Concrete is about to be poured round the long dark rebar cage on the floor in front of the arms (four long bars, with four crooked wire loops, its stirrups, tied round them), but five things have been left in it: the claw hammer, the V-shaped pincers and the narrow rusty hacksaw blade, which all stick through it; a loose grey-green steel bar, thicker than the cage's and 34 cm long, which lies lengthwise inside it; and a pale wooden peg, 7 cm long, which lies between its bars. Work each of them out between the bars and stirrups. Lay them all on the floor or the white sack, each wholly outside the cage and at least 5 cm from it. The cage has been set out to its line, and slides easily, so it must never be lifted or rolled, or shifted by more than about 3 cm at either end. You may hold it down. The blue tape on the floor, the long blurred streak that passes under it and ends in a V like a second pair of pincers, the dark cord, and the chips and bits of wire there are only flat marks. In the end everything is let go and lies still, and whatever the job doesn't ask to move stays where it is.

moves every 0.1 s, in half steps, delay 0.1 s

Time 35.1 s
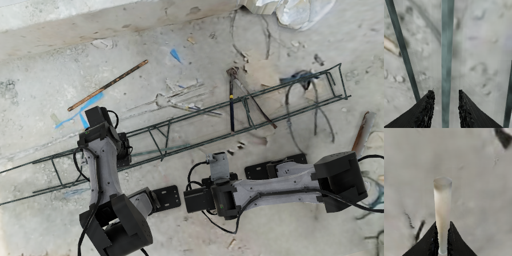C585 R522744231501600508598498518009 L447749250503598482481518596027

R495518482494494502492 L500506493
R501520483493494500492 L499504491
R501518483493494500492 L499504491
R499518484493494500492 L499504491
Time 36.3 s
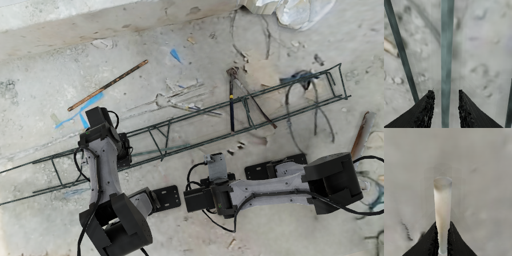C585 R521750230499600507598500521009 L447750250503598482481518596027

R506500487493496497492 L498502494
R506500487493498497492 L498502494
R506500487493498497492 L498502494
R506500487494498499492 L498502494
R506500487494498499492 L500502493
R506500487494498499492 L500500496
R503500486494498499492
R503498486494498499492
R502498489494498499492
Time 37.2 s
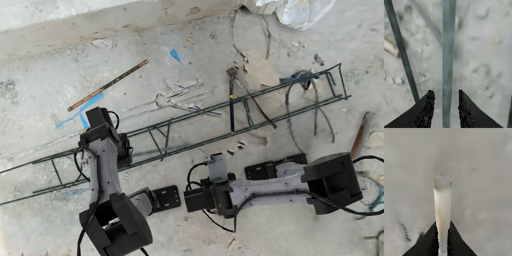C585 R521750230499600507598499521009 L448750250503598482481518596027

R502498489
R502498489
R502498489
R502498489
R502498489
R502498492
R501498494
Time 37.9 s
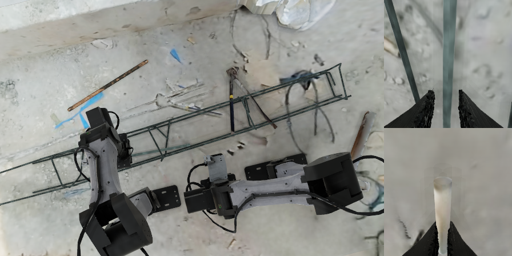C585 R521750230499600506598499522009 L448750249503598482481519596027

hold
hold
hold
L501502502514500503489
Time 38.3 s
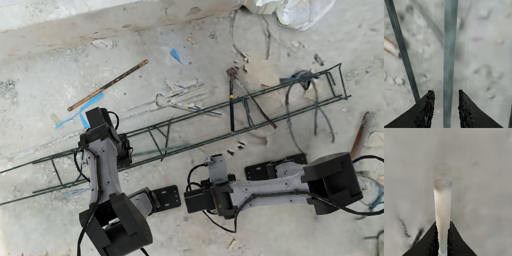C585 R521750229500600505598499522009 L448750249503598482481519596027

L502504503525500506489
R500498500500500500527 L502504506522500505478
R500498500500500500527 L500502512515502502483
R500498500500500500520 L499502513506502498492
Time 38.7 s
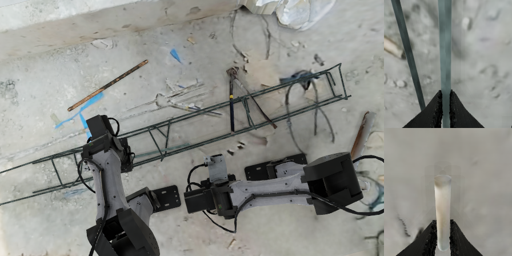C585 R521750229500600505598499522015 L448750248501599489479511597009

L500502512504502500492
L499502510504504500492
L499502510
R500468500 L498488511504502502492
R500438500 L496476512503500508492
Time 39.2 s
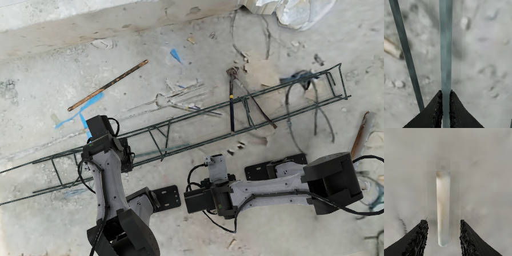C585 R521750229500600505598499522034 L448750248500600490479510597009

R497422499 L496468512502500511492
R501412502 L492458510500498512492
R514414508501500494500 L487450506498498515492
R520422509502500492500 L487452501496498517492
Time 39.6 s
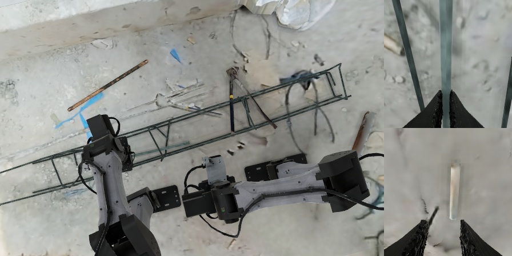C585 R519738228496600504598503522034 L448747249498600492478507597009

R521422522503500493500 L475440494491496527492
R524422537505500492500 L465430486488496536492
R525436562507498493506 L446428482488496536492
R526452583511496495506 L432432475489496535492
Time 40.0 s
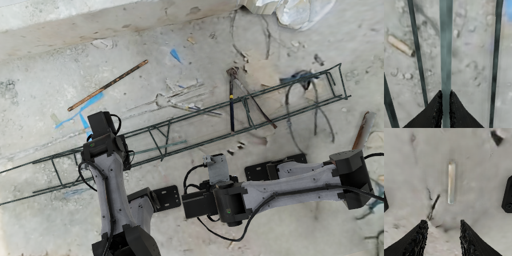C585 R519728229497600504598502522034 L445742250490599491476506597009

R526474571511494495500 L442450475490496525492
R522484576512490497506 L433458474491500520492
R516488585515490498506 L428462477491504515492
R515492590516492499500 L424462482494508513492
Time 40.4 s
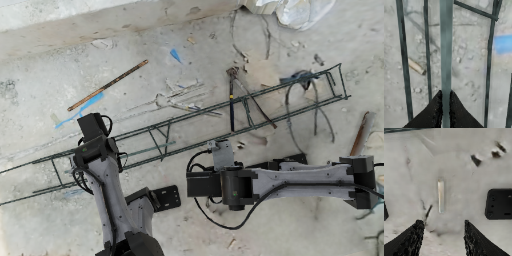C585 R522722240498600505598501520044 L437735246479597487470506595009

R517494594517488501505 L421462484494512513492
R518496595517486501505 L418466486494514513492
R517500591516486499500 L418468490496512512492
R514504593518486498506 L419466499498512508492
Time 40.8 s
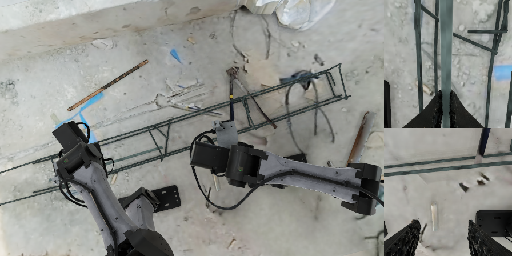C585 R523721252497600508598502520049 L428732242477596485469507595009

R510504598519486500506 L419462504499510503492
R506504596518486503500 L426462507503510501492
R505504597518486503505 L439462513505508490492
R504504599520486502505 L454462517509506477492
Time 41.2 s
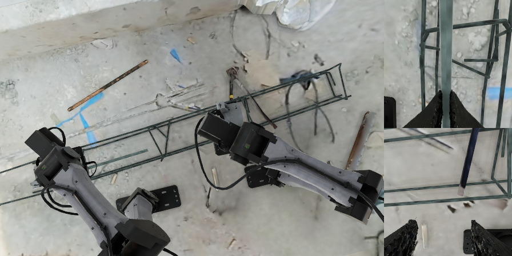C585 R527721266496599512598501521056 L417727239477596485468508595009

R503504598519488500500 L465464520511504472492
R501504602519488500506 L475472532509504473492
R499502607520488502506 L487482546508506476492
R495496605519488504500 L490488551508504479492
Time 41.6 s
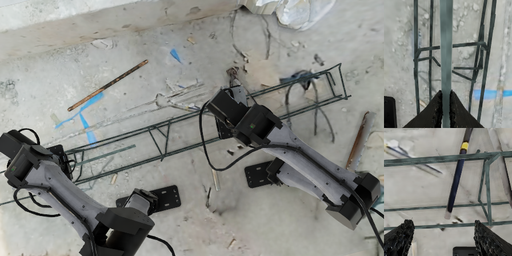C585 R530722278496599515597500524063 L409723241487599489467507594009

R493492609520488506506 L491494567506504484492
R491488612521488508506 L491498584505502490492
R490488611521490508500 L493500594505500492492
R490488611521490508505 L491504598506498494492
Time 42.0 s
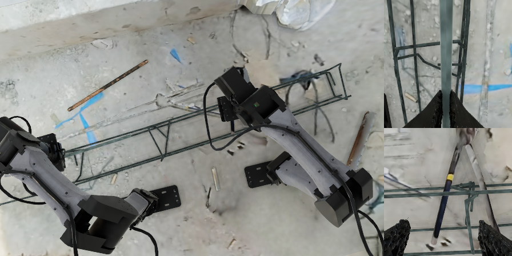C585 R532723291496598520597499525070 L406722250493599491470507595009

R490490611521490508505 L490506596506494494492
R490490608520490509500 L490506592506494494492
R491502605520490509500 L493522590506494494492
R490512604520492509500 L495538586506494494492
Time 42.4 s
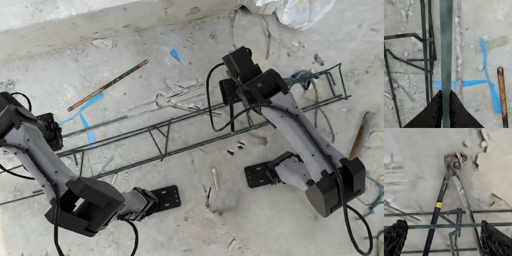C585 R534723302496597523596498527074 L404723262494600492469505595009

R488512586517492508500 L498536568505496497492
R487520572514494508500 L494552558507498500492
R486528563514496508500 L490562551512498504492
R490534559514496508500 L492574548509500504492
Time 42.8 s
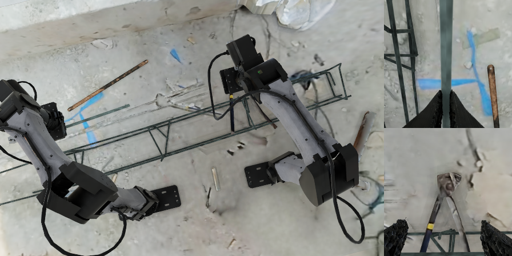C585 R534727311494596526595498530074 L404730271497600493467506594009

R492548550511498507500 L497580540508500502492
R496554543509498506500 L495572541508502502492
R496552538508498505500 L495560537509502504492
R496544538509500504500 L494548535509502504492
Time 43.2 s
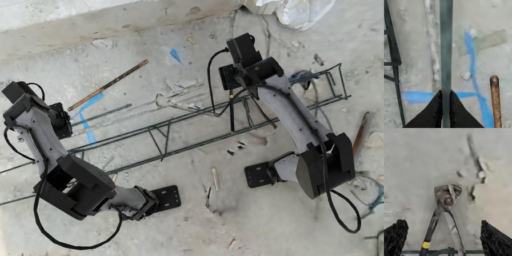C585 R534734315493596527595498531074 L404740272496600494467505594009

R495530534510500505500 L497536533507502503492
R495518529510500505500 L498534530
R497512525508500505500 L500532526
R499510524507500503500 L503536524
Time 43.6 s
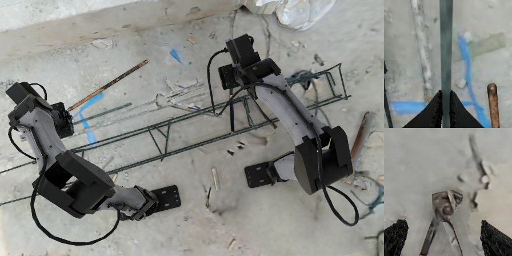C585 R534737316492596528595499531074 L403743273495600496466502594009

R500510522505500504500 L504536521
R500510522505500504500 L502536522
R498510520505500504500 L504534521
R498510520507500503500 L504528521
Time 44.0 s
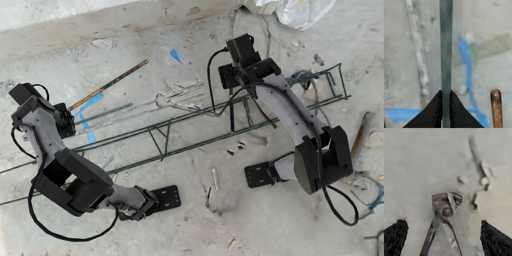C585 R533737317492595529595499531074 L403747274495600496466502594009

R498510520507500503500 L504522521
R498510520 L504518521
R500510519 L504518521
R499510517 L506518520
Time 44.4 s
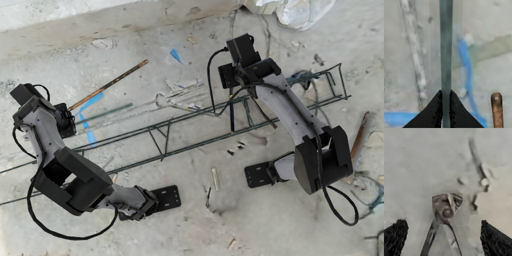C585 R533737317491595529595499531074 L403748274494600496466501594009

R499510517 L506518520
R499510517 L507516519
R499510517 L507516519
R499510517 L506516520
R501508516 L507516519
R500506512 L507516519
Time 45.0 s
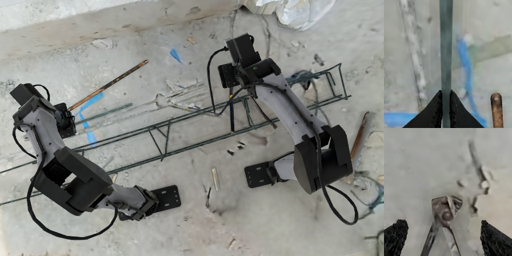C585 R533738318491595530595499531074 L403748274494600496466501594009

R500502507 L507516519
R499502506 L507516519
L507516519
L505514516
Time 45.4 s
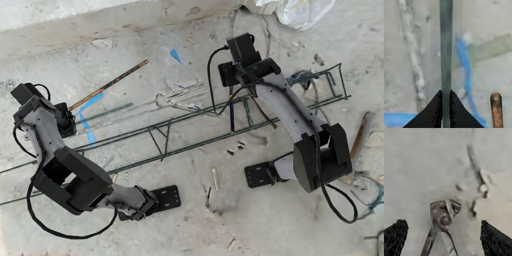C585 R533738319491594531595499531074 L403748274494600496466501594009

L500508512
L497502507
L498498504
L498498504
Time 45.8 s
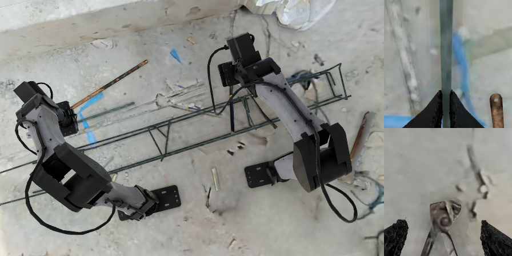C585 R533738319491594532595499531074 L404751276495600497467502594009

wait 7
R500516500
R501530502
R500542504
R499542510500498500500
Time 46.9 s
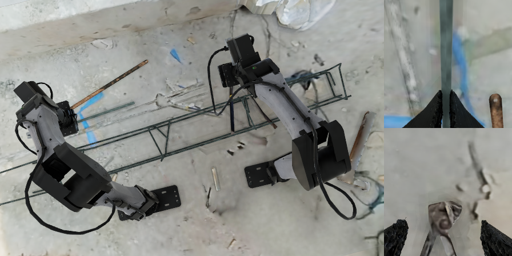C585 R534742319491595530595499531074 L404751276495600497467501594009

R495540515
R495538518
R494524513504498502484 L498498501500500500525
R495508510504498502484 L500498500500500500525
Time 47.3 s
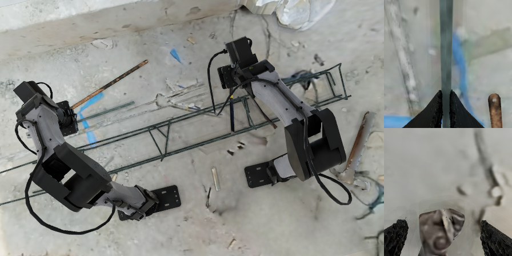C585 R534749320492595529595499531074 L403751276495600497467501594009

R495496510507498503491 L502500499500500500519
R499498506 L502502496
L502502496
R499496503 L502502496
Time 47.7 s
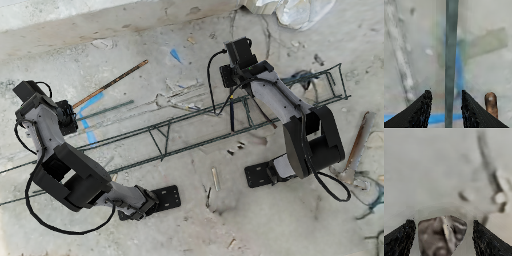C585 R533750321490595530595499532059 L403750277495600498467500594033

R501496502500500500460 L502502496
R501496502500500500460 L502502496
R500496500500500500460 L502502496
R501496502500500500460 L502502496
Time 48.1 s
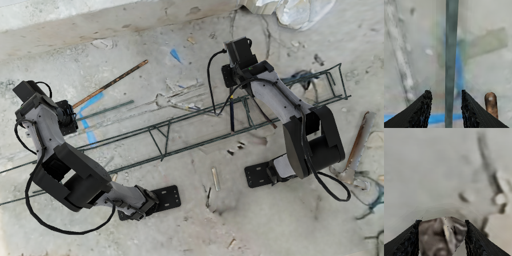C585 R533750321490595531595500532043 L403750277495600498467500594033

R501496502500500500460 L502502496
R491486515 L504472495
R482476528 L506442494
R483476530 L506442494
R466476548503496501490 L507422493
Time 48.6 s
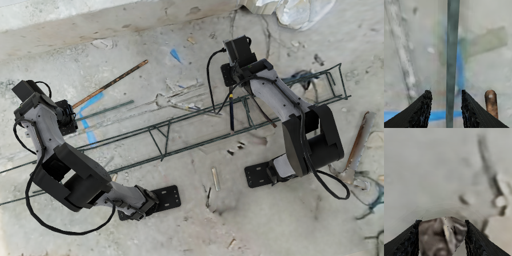C585 R533750322490595530595500532043 L403748277496600497467501594033

R451476557503490501490 L512408490
R453476553503490501490 L511416491
R440476550503484501490 L512406490
R500500500500500500490 L500500500
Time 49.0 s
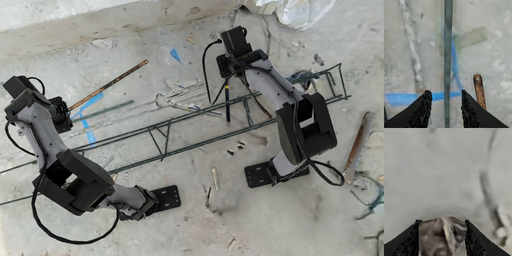C585 R529750329490595531594500533043 L403739277495600498467500595033

R500500500500500500490 L500500500
R513500480 L500506500
R509498480495502496490
R509498477493502497490
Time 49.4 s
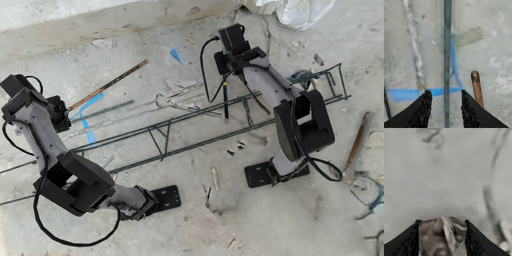C585 R527750331488593533594500535043 L403738277495600498467500594033

R511498476493502497490
R508486479495500496490 L507474496
R505474478 L510444494
R503472479 L510440494
R496464486499498498490 L514422489
R489456490499496498490 L521410482
R489456493 L521418482
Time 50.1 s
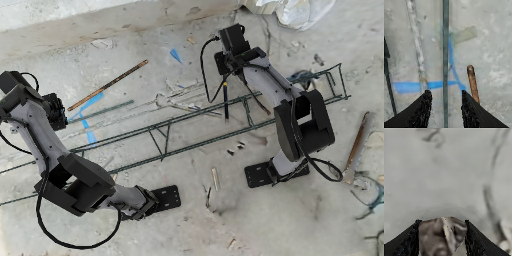C585 R528750331488594533594500535043 L402731278495600498467501594033

R473456503502492499490 L525406479
R457456515503488501490 L529398475
R456458521506488501490 L524410478
R442464525507482503490 L522434479
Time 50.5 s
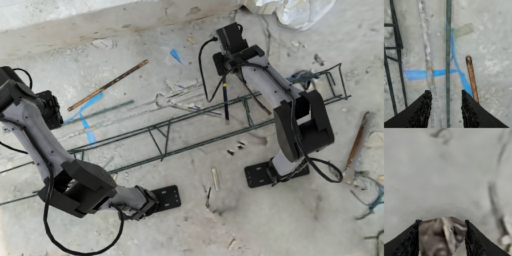C585 R526749331488594531593500537043 L403721278495600498467501595033

R435476517503474501490 L521460477
R417480515501462502490 L519472481
R404476513500452504490 L513474487
R398474508500448504490 L511474488
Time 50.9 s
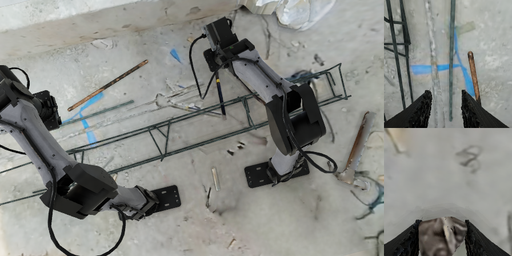C585 R517749334485594529587499549043 L405717276496600497467502594033

R399474505500446504490 L510474489
R399476498500444504490 L510474489
R399476491500442504490 L510474489
R412476485500442504490 L510474489
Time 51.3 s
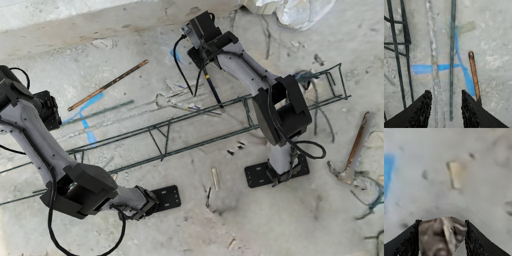C585 R503749335476594524572501569043 L405717276496600496467502594033

R424474482500440504490 L509476492
R437474479500440504490 L506482494
R443472477499440506490 L503492498
R444472472499438506490
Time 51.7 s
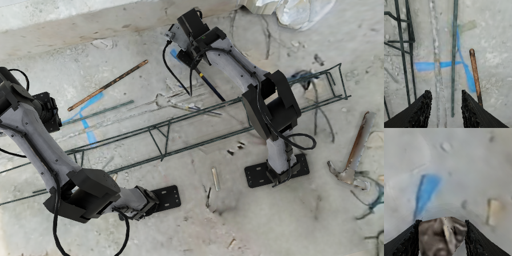C585 R494750334470594516551502586043 L406714275495600497467501594033

R442472468499438506490
R443472465499436506490
R446472463499438506490
R458474467499454506490
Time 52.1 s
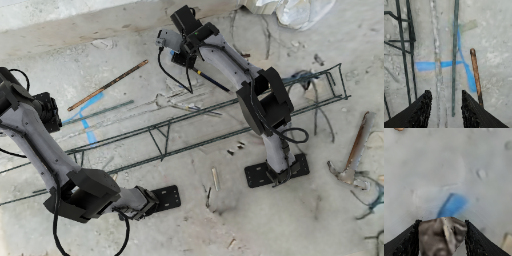C585 R487750332465593507525502597043 L406714275496600497467501594033

R464476469497456507490
R466478469496458505490
R465478475497462507490
R471482476497470507490
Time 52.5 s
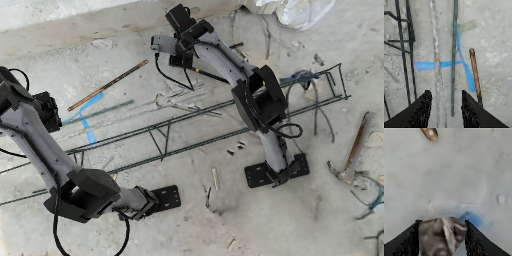C585 R484750330463593500505502600043 L406714275495600498467501594033

R477484475497478507490
R479490478495482508490
R479494478495486508490
R480498480495488508490
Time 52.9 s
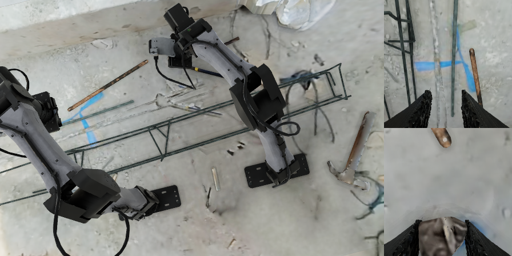C585 R482750329461592497495502600043 L406714275495600498467501594033

R483498480494490506490
R485498481493492504490
R485498481493494504490
R487498483495496503490
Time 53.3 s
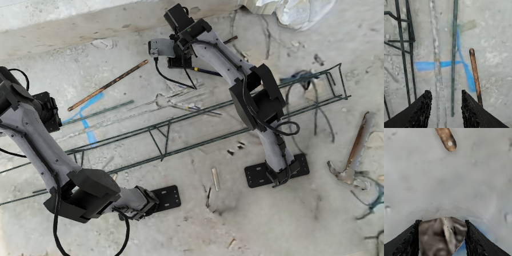C585 R482750328460592495492502600043 L406714275495600498467501594033

R487498483494496502490
R488498481494496502490
R488498481494496502490
R488498481494496502490
R489498483494496502490
R489498483494496502490
R489498483494496502490
R488498484494496502490
R488498484495498503490
R489498486
R489498486
R490498485
